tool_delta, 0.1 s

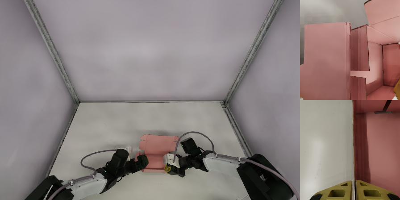R 92 812 295, -76 65 -3, -2 2 100, 1. L -47 804 325, 60 63 49, 72 -70 2, 89. Camera 861, 0 71 70, 100 -1 0

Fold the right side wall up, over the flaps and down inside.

R501503504499491500499 L504501501499501499499
